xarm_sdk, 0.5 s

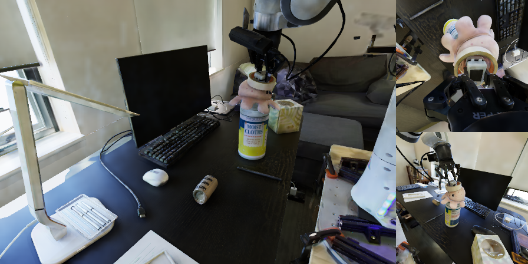R 379 -137 318, 13 -37 -92, 90 -35 26, 35. Camera 161 606 483, 50 -74 -44, -84 -54 -5
arm.set_servo_cartesian([378.9, -137.3, 318.1, 164.1, 16.5, 64.0])
arm.set_gripper_position(340)

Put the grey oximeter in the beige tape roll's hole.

arm.set_servo_cartesian([379.9, -137.6, 319.7, 163.9, 16.6, 63.8])
arm.set_gripper_position(52)
